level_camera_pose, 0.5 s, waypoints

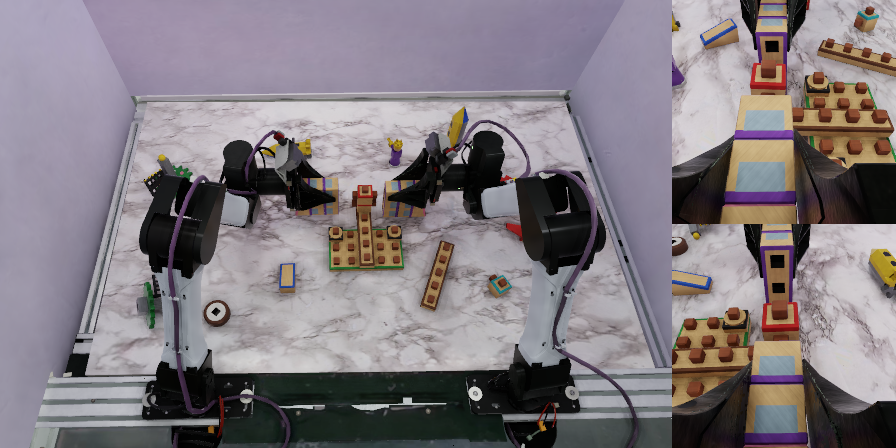R 125 843 567, -100 3 -2, -2 3 100, 32. L -10 842 564, 100 0 2, 2 -4 -100, 31. Camera 944, 0 87 50, 100 0 0
R531711392400503498498503600032 L498711391600500502502496400031

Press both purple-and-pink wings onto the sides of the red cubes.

R531710393400502499499501600000 L498713393600499502502498400000
